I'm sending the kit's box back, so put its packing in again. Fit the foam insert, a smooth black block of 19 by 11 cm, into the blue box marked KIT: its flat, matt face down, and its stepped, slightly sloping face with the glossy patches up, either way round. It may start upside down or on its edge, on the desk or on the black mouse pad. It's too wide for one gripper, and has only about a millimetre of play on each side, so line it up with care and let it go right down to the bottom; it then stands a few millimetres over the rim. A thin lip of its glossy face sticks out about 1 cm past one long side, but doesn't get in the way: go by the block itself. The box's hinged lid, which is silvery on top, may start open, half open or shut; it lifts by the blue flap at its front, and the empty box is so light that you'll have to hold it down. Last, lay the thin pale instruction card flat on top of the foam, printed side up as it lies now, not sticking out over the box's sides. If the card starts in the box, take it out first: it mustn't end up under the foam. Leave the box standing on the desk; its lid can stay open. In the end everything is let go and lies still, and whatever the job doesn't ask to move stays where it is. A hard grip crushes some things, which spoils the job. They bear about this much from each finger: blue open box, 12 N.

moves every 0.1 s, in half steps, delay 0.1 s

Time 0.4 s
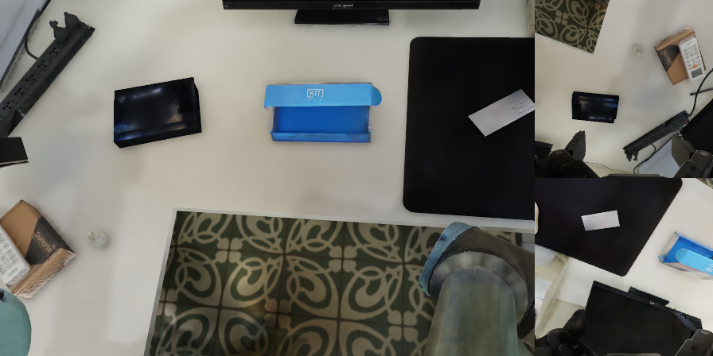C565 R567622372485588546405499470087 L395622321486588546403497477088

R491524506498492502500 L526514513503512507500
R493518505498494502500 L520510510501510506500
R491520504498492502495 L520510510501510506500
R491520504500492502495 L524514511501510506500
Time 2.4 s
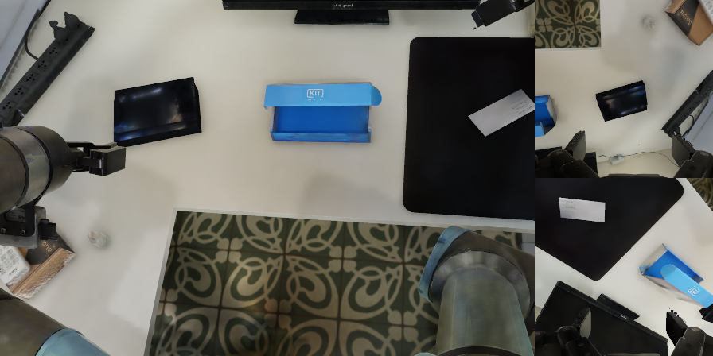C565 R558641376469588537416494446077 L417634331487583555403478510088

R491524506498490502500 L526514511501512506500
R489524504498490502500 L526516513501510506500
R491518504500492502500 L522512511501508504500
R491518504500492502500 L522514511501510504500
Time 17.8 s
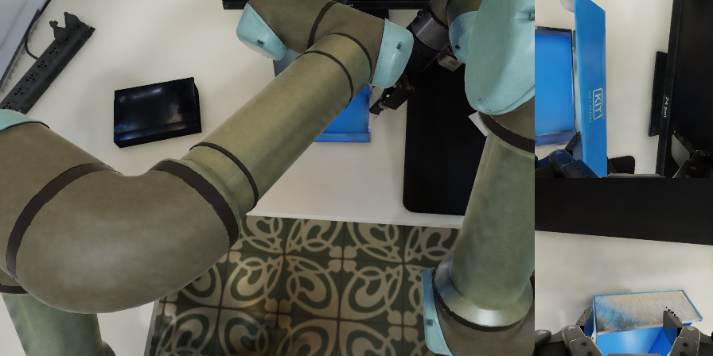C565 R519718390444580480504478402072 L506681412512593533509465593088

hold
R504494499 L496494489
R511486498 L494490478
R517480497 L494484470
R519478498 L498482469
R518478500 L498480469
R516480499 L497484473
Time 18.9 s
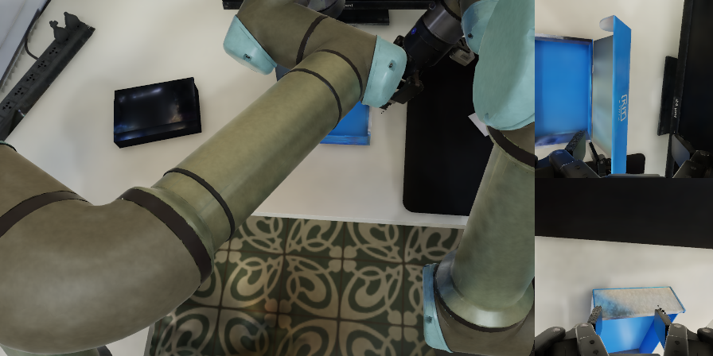C565 R523712388444580480504478403055 L503677403512594533509466594088

R505480483 L483488474
R503484486 L488492479
R501484486500504500477 L482492488498496498476
R498484481498504500477 L475492493497490495476
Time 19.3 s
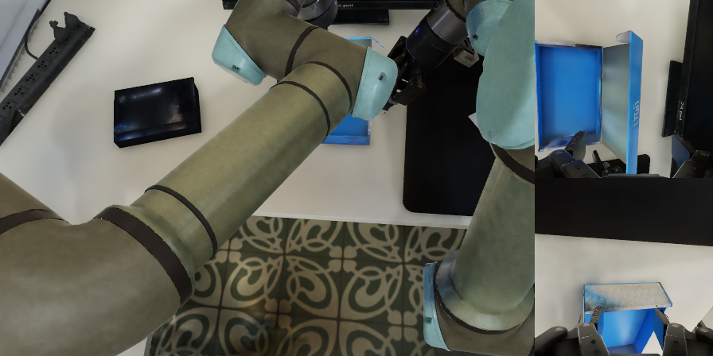C565 R524709385443580480503478403053 L500676399512594533509466594087

R496482479498504500478 L469492494495488495477
R494482480498504500493 L469492494495488495493
R494482478 L469492494495488495500
R494482478 L467492493495486493500
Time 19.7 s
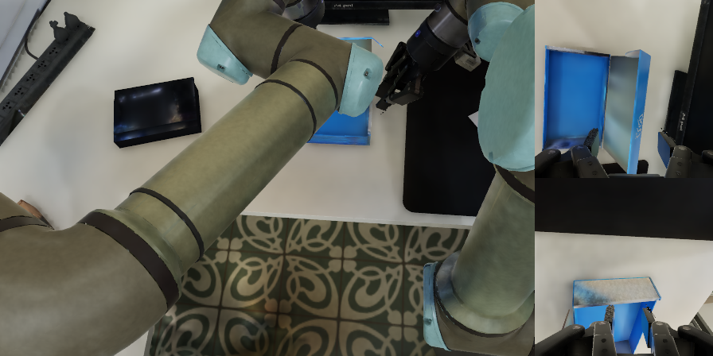C565 R523706382443580481500477403031 L495675398513594531502469595064

R497488485 L478494496499492496500
R492490488500502500479 L478494498499492496477
R490490488498504500479 L476492499499492496477
R487486483498504500480 L468492498495488495478
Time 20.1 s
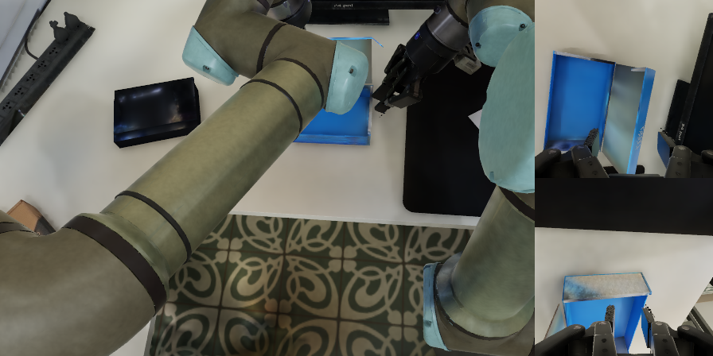C565 R522704379443580481499476403022 L490674397514594530495470595055

R489486484498504500495 L466492495495488495494
R487486481 L468492498495488495500
R489486484500504502500 L468492498497488493500
R491488486 L474494497497492495500
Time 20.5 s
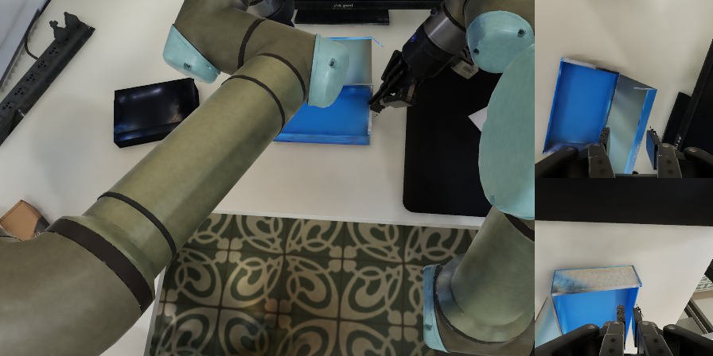C565 R520702376443580482497476403010 L484673397514595528487474596041

R485492491500506500500 L474494497497490495476
R481494494498508500500 L472496499497490495476
R474496495498510500500 L467496500497488495477
R477494493498510500500 L468496498497488495493
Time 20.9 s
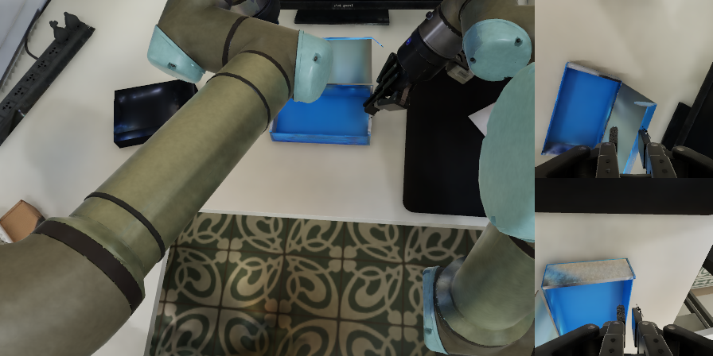C565 R517701375442579483493475403010 L479673397515595527480476595020

R477494493500510500500 L468496498497488495500
R477494493500510500500 L466496495495488493500
R482496497500508500500 L474498497497492495500
R480498498498508500500 L474498497497492495492
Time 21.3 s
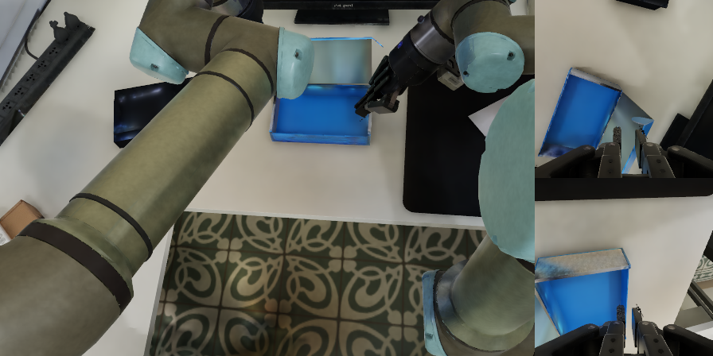C565 R513700374441579486487474404010 L473673396517595526473480594017

R476498499498508500500 L474502497497490495491
R469498500498510500500 L466502497495488495492
R469500500498510500500 L468502498495488495500
R471500500498510500500 L468500498497488495500
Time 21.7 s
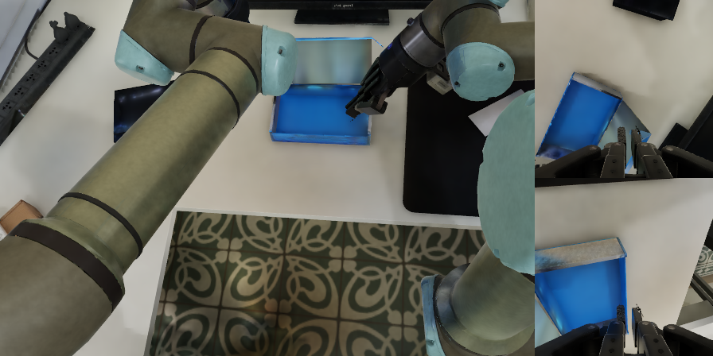C565 R508699374440579489482473405010 L468673396518595524466483593008

R470502498498510500500 L468500498497488493500
R478500500500508500500 L474500497497490495500
R476502499498508500500 L474502499497492495500
R475502501498508500500 L474506497497490495500
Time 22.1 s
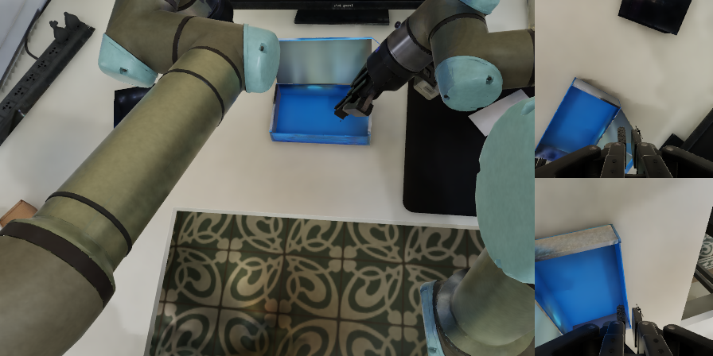C565 R503699374440579492476473407010 L463674396519595523459486590008

R469502500498508500500 L470508498497488495500
R471500502500508500500 L470508498497488495500
R469502502498510500500 L470506498497490495500
R469502502498510500500 L468508498495490493500
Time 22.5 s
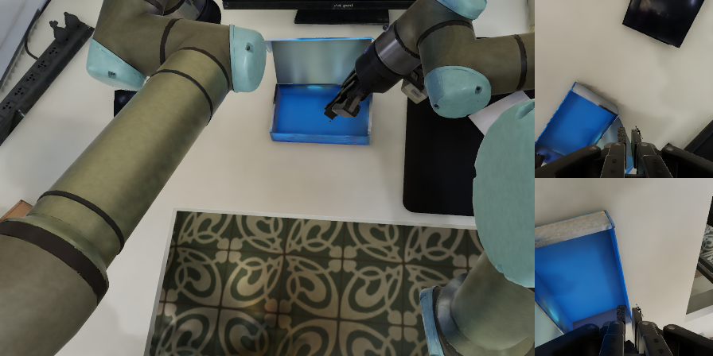C565 R498700374440580494472472408010 L458675395520595522453489588008

R473502501498508500500 L474508499497490495500
R476502499498508500500 L472510499497490495500
R475502501498510500500 L472510499497490495500
R473502503498510500500 L468510498495488495500
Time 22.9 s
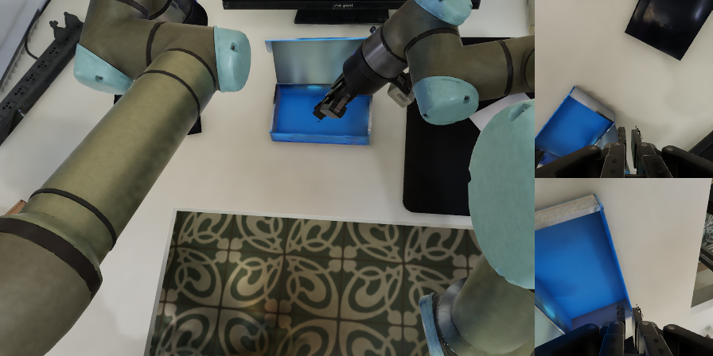C565 R493700375440580497466471411010 L452677395522595522447493585008

R473502503498508500500 L470512498495488495500
R473502503498508500500 L470514496495488495500
R473500505500510500500 L470514498497490495500
R475500503500510500500 L474512499497490495500
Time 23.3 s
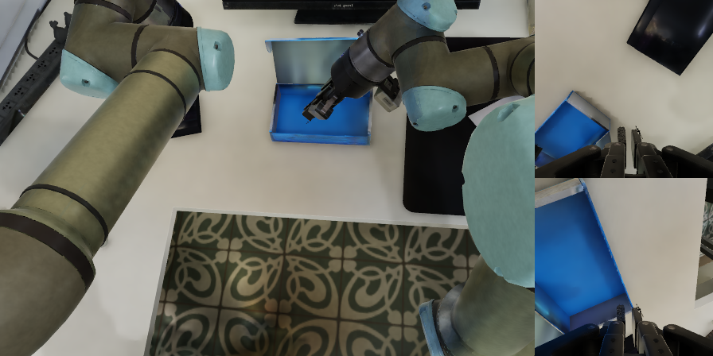C565 R488700375440580499461470413010 L447679395524595520441497581008

R475502503498510500500 L472510499497490495500
R475504503498508500500 L472510499495490495500
R474502507498508500500 L470512498497490495500
R474500507500508500500 L470512498497488495500
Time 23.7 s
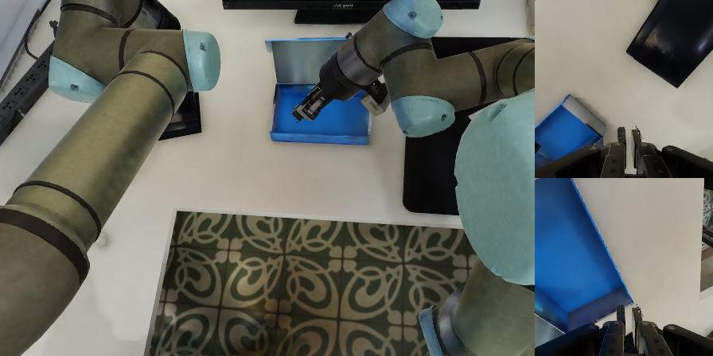C565 R483701376440580502456469416010 L442681394525595520436501577008

R474500507498510500500 L470512498497488495500
R475502505498510500500 L470512498495488495500
R476502506498510500500 L472512499495490495500
R476502508500508500500 L472510499497490495500
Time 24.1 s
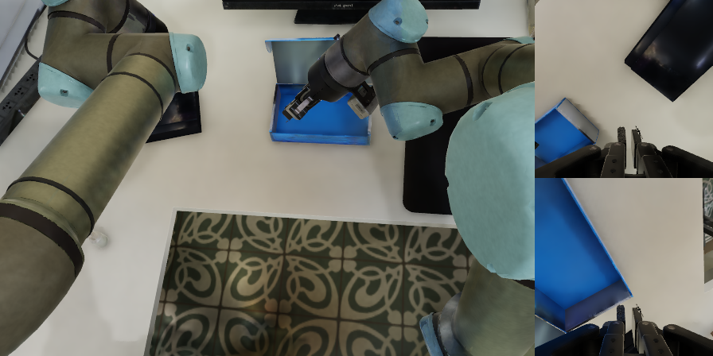C565 R479701377440580505451468419010 L436683394527594519431505572008

R476500509500510500500 L472510499497490495500
R476500509500510500500 L470510498497490495500
R476502508498510500500 L470512498495488495500
R476502509498508500500 L470512498495488495500
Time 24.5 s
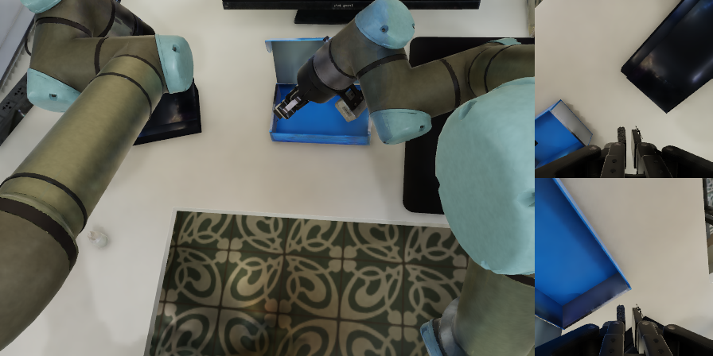C565 R474701378440580508446468422010 L431685394528594519427508567008

R476502509498510500500 L470512498495488495500
R478500508500510498500 L472510499497490495500
R478502508498510498500 L472510499497490495500
R478500510498508500500 L472510499497490495500
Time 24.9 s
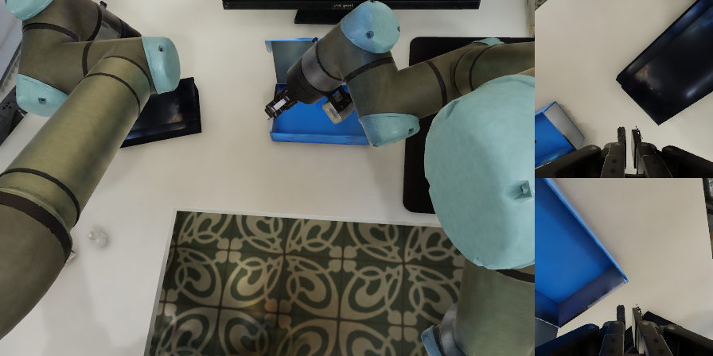C565 R470702379441580511442467426010 L425687393530594518422513562008

R477502512498510502500 L470512498497490495500
R477502512500510500500 L469510500497490495500
R477502512500510500500 L469510500497488495500
R477500512498510500500 L469510500495488495500
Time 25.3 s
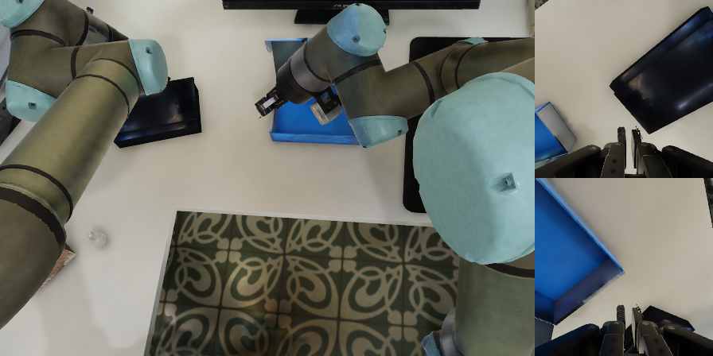C565 R466702381442580514437467430010 L420689393531593518419516556008

R480500510498510500500 L472510499495490495500
R480502510498510500500 L472512499495490495500
R482502511500510500500 L472510499497490495500
R479502512498510500500 L470512498497488495500
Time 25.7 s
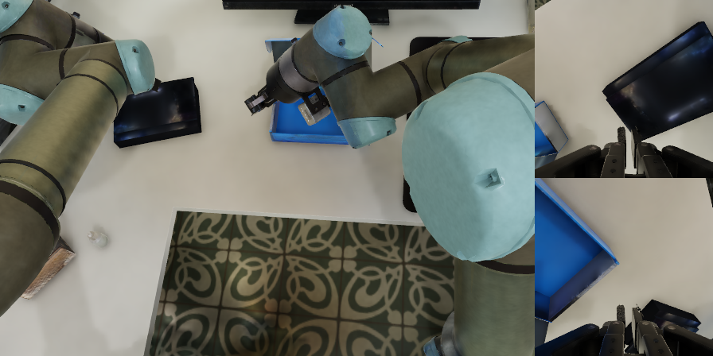C565 R462702383443581516433466434010 L414691393533593517416520550008

R479502512498510500500 L469510500497488495500
R479502514498510500500 L469510500497488495500
R481502513500510500500 L469510500497490495500
R481500513500508500500 L472510499497490495500
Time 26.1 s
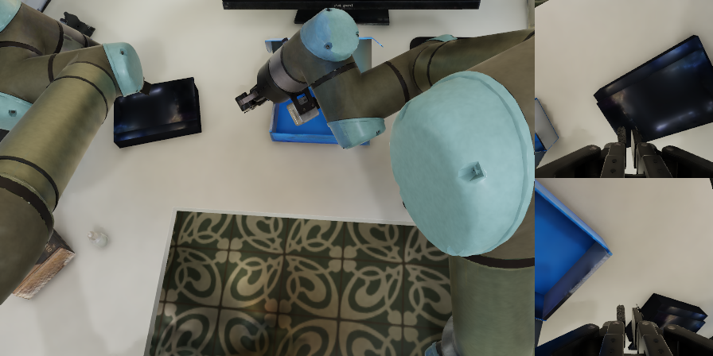C565 R458703385444581519429465439010 L409693393534592518413524544008

R481502513498508500500 L472510499497490495500
R481502513498510500500 L472510499495490495500
R481502515498512500500 L469510500495490495500
R481502515500510500500 L469512500495488493500
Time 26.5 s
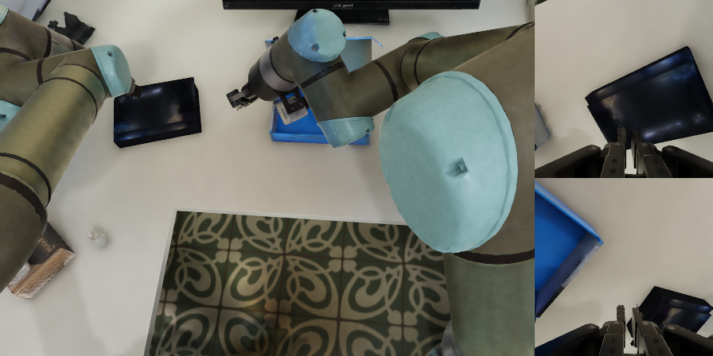C565 R455703387446581521425465444010 L404695392536592518411528537008

R481502515498510500500 L470512498497488493500
R481502515498510500500 L470512498497488495500
R483502513498510500500 L474508499496490497500
R483504513500510500500 L471508500497490495500
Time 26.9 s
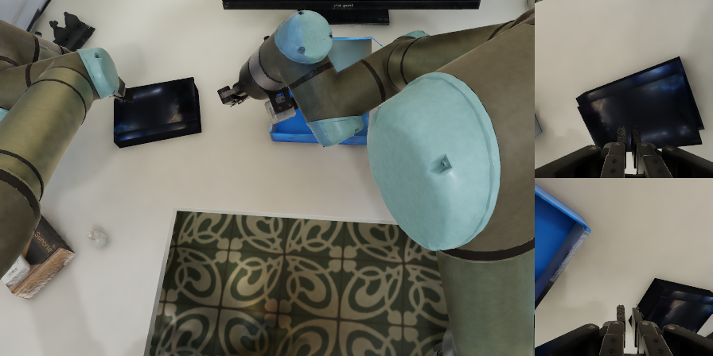C565 R451704389447581524422464449010 L398697392538591518410532530008

R481502513500510500500 L472510499497490495500
R481502515498510500500 L469512500497490495500
R481502515498510500500 L470512498495488495500
R483504515498510500500 L469510500495488495500
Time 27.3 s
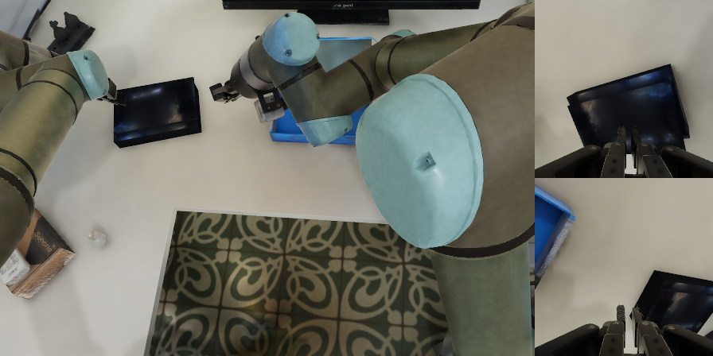C565 R448704392449582526419464454010 L393699392539590519409535524008

R481502515498510500500 L470510498495488495500
R483500515498508500500 L471510500497490495500
R484504511498508500500 L472510499497490495500
R486506509500508500500 L472510499497490495500
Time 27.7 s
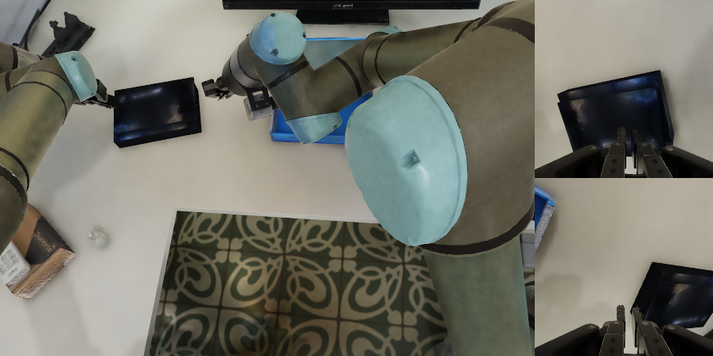C565 R445705394450582528416463459010 L387701392541589519409538516008

R484508509500508500500 L470512498497490495500
R484506511500508500500 L469512500495490495500
R484506511498508500500 L470512498495488495500
R486506511498508500500 L470510498495488495500
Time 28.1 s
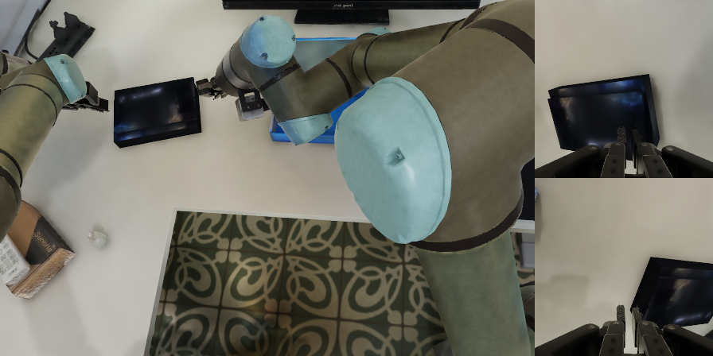C565 R442706396452582530414463464010 L382703391542589519409541509008

R487506512498506500500 L472510499497490495500
R486510509500506500500 L477514502497492495500
R486512507500506500500 L482518500497492495500
R486514507500506500500 L484520499497492495500
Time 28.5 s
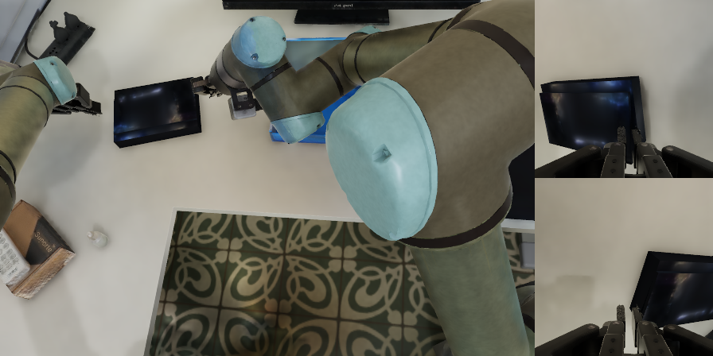C565 R439707398453583532413463468010 L377705391544588520410544503008

R488512508498506500500 L484518501498492498500
R489512506 L485516501498494498500
R489510504500504500500 L488516500498494498500
R493508503 L492510498
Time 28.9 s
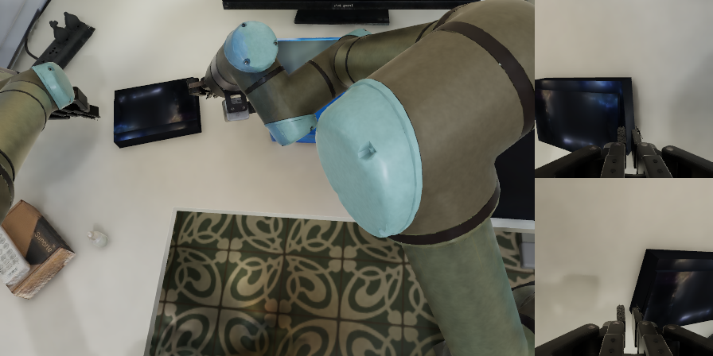C565 R437710399454583533412463471010 L374709391544587521411546498008

R495506503 L498510500
R498508502 L504512501
R498510502 L504514501
R496508501 L506512501
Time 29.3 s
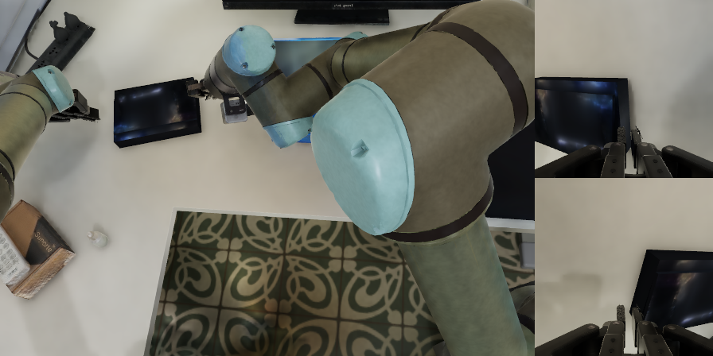C565 R436711399455583533412463471010 L374711391545587521411546497008

R498508502 L506512501
R496506501 L506510501
R498506502 L506510501
R498506502 L506508501
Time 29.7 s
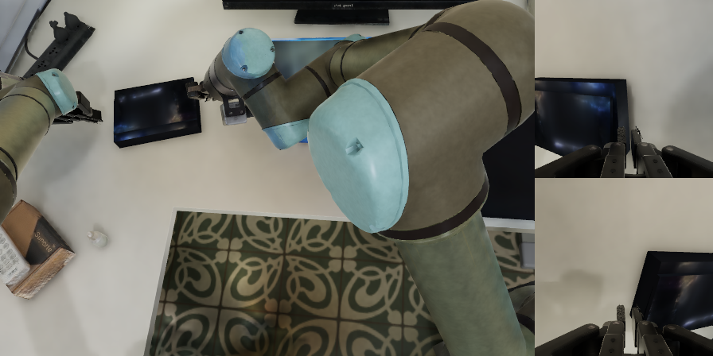C565 R436713399455583533412463471010 L374712391545587521411546497008

R500506502 L506508501
R498504502 L504508501
R498504502 L504508501
R498504502 L504506501
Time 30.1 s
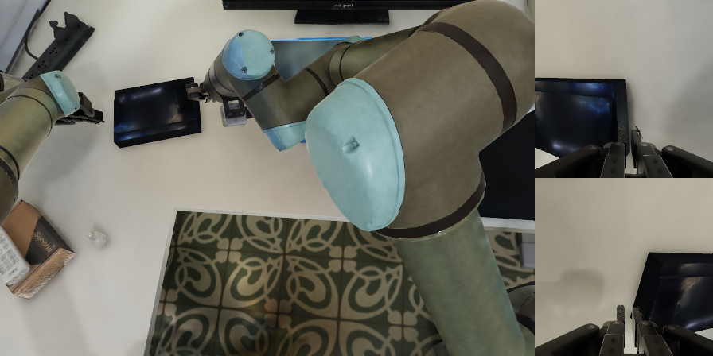C565 R435714399455583533412463471010 L374714391545587521411546497008

R500504502 L504506501
R500504500 L504506501
R498504500 L504508501
R498504500 L506506501
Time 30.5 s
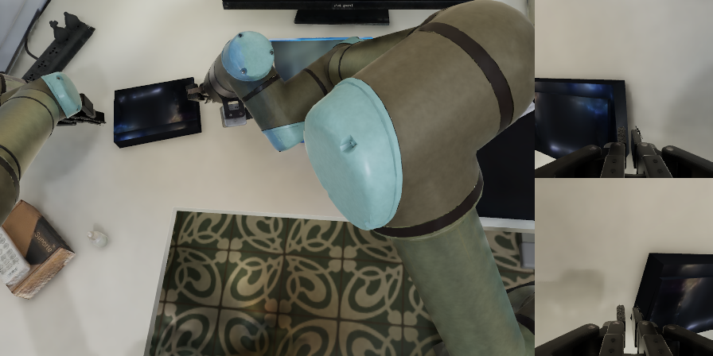C565 R435715399455583533412463471010 L375715391545587521411546497008

R498504500 L506506501
R500504502 L506506501
R500504502 L504506501
R500504502 L504506501
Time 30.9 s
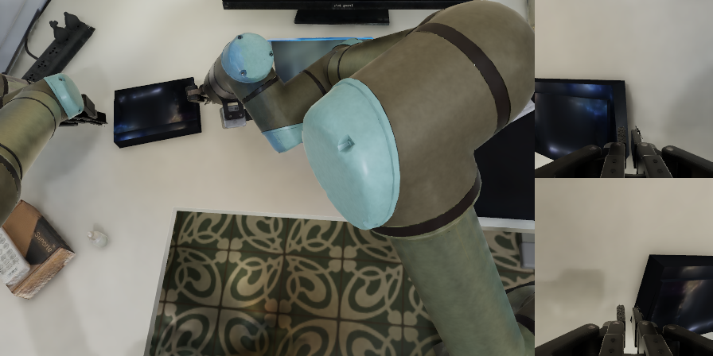C565 R435715399455583533412463471010 L375716391545587521411546497008

L504504501
L504502501
hold
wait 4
R494506499 L502508500
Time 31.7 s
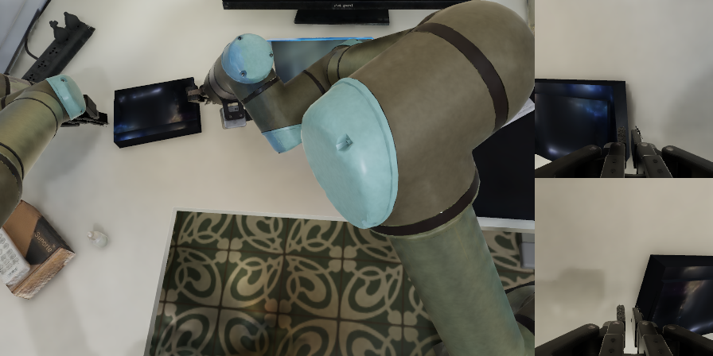C565 R435716399455583533412463471010 L376716391545587521411546497008

R488510498 L504512499
R488512498 L504514499
R488510498 L504514499
R490512498 L502514500
R488512498 L504514501
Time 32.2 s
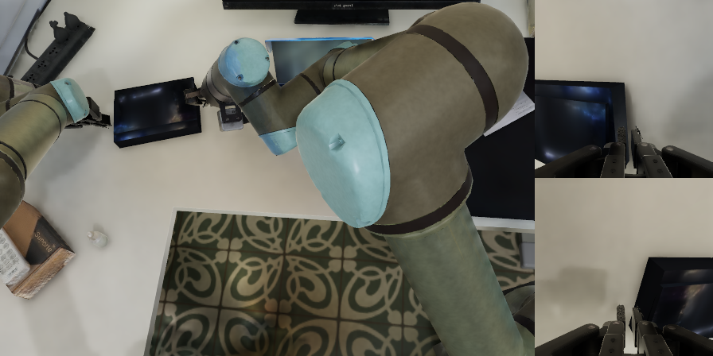C565 R433718399455583533412463471010 L376719391545587521411546497008

R492508498 L502510500
R490504498 L506506499
R490500498 L508502500
R492500498 L510500500
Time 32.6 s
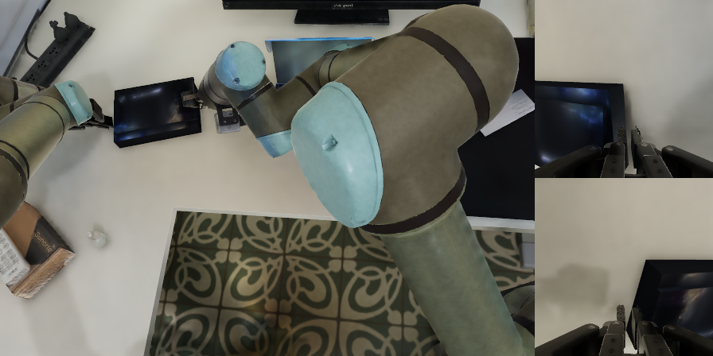C565 R431719398455583533412463471010 L377720391545587521411546497008

R494500499 L508498502
R493502496 L506496501
R495502497 L504496503
R496502497 L504496503
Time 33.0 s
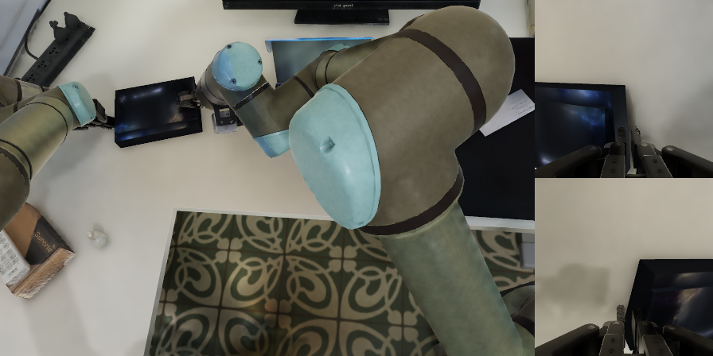C565 R430719398455583534412463472010 L378721391545587521411546497008

R498490498 L504484503
R498478498 L504472503
R498474498 L502470502
R496480499 L502482502
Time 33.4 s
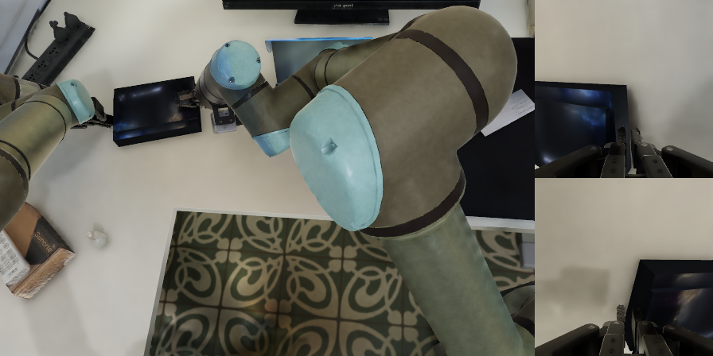C565 R430718398455583533411463472010 L378718391545587521411546497008

R496490497 L502494500
R498494498 L502496500
R498494498 L502496500
R498496498 L502496502
R496494497 L502496502
R496494497 L502496502
R498494498 L502496502
R498496498 L502496502
R498496498 L502496500
R498496498 L502496500
R498496498 L502496500
R498496498 L502496502
R507490495498500500500 L512490502
R518482493498502500500 L522482502500504500500
R524476491498504500500 L530476502
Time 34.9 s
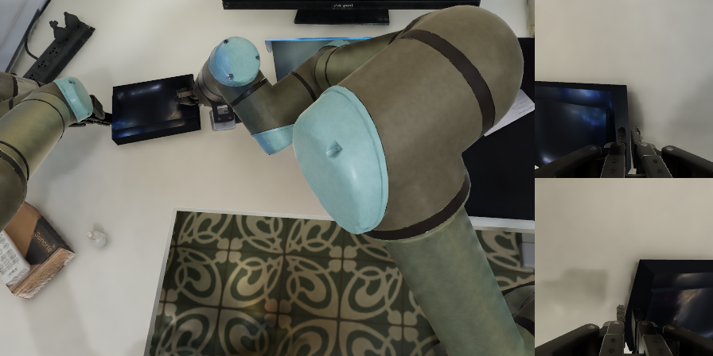C565 R431716398455583533411463472010 L379717391545587521411546497008

R524476491 L531476500498506498500
R524478491498504500500 L530478502
R522480492 L528480501498504498500
R524482492498504500500 L530480502498504500500
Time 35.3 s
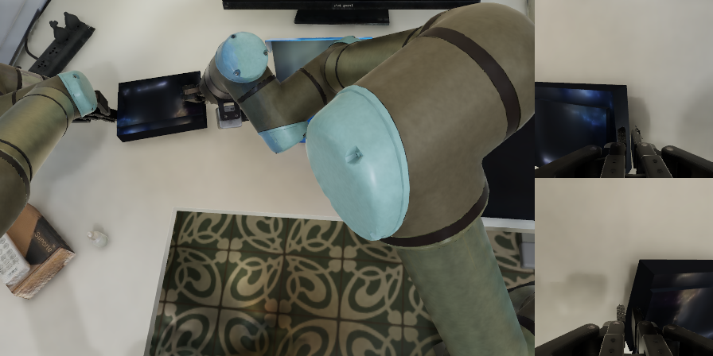C565 R435712397457584534410464475010 L384713391546587519412547498008

R526482491 L533484500
R529482489498504500500 L535484501498504500500
R527482489 L533484500498504498500
R526484491496504499500 L533484500
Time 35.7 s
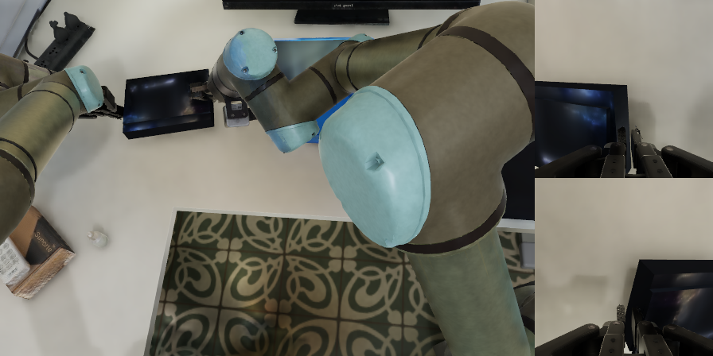C565 R440710396458584534410464477009 L389711391546587516412547500008

R528484491 L535484501498506498500
R528484491498504502500 L534482503
R526484491 L533484500
R526484491498504502500 L532484502500504498500
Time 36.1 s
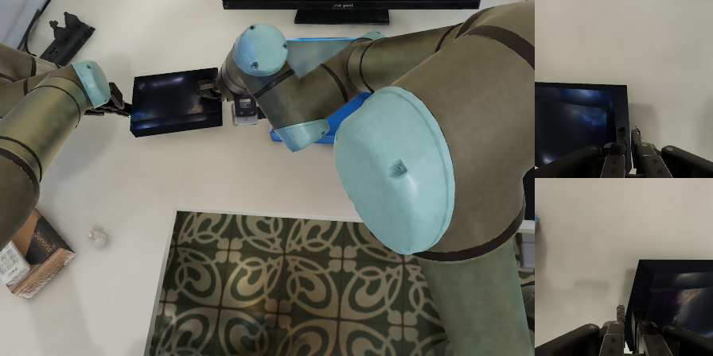C565 R446708394459585533409464480009 L394709391547587514412547501008

R526484491 L533486500
R529484489498504500500 L535486501498506498500
R529484489 L535484501
R529484489498504500500 L536486501498504500500
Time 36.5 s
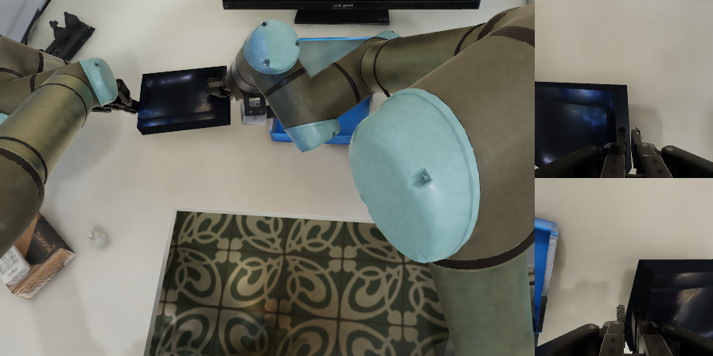C565 R451705393460585534408464482009 L399707391548587513412548503008

R528484491 L536484501498504498500
R528486491498504500500 L535486501
R526486491 L533486500498504498500
R526488491498502500500 L533486500
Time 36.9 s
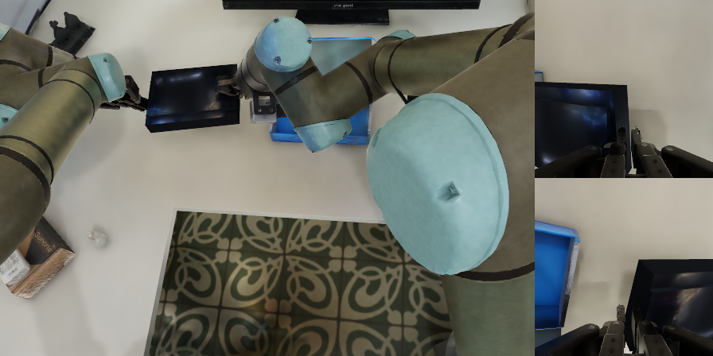C565 R457703392461586534408464485009 L405705391549587510413548504008

R528488491 L535488499498504500500
R530490492498502500500 L537488499498504500500
R531490490498504500500 L537490499498506498500
R529490489 L535488501
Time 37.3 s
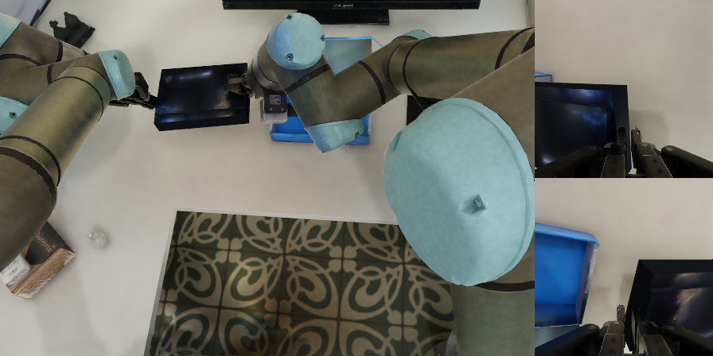C565 R462702391463586534407465487009 L410704391549587508413548505008

R529488489498504502500 L536488501
R528490491 L537488499498504500500
R526490491 L533490500
R526492493498500500500 L533492498
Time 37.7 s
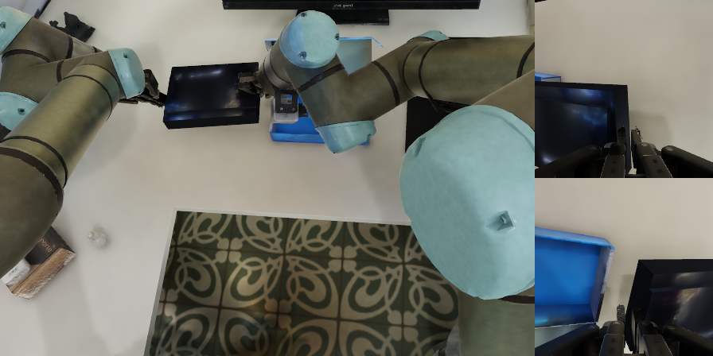C565 R468700390463587534407465489009 L416703391549587507413549507008

R526492493 L533492498
R530494492 L537494497
R530494492 L537492497
R530494492 L537492497500502498500
